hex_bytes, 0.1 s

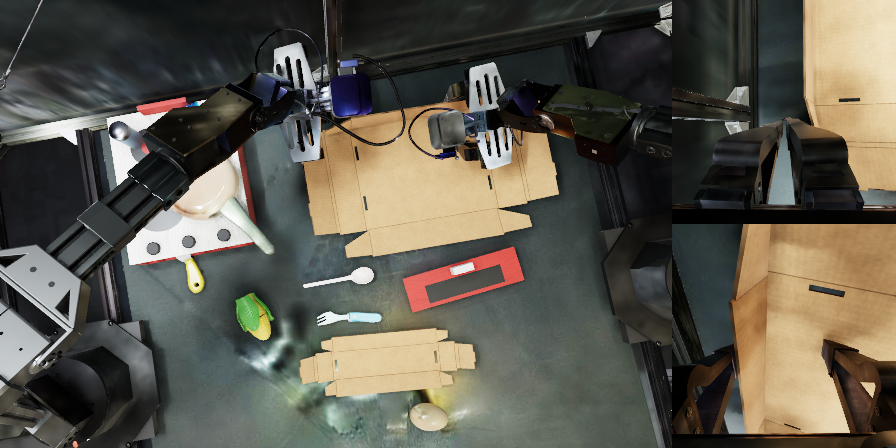R 198 743 226, -33 92 20, 24 28 -93, 63. L -8 671 229, 46 83 31, 16 26 -95, 0. Camera 767, 0 100 7, 100 0 0

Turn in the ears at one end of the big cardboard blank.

8008008008008008000307A480C8B3800800800FFF
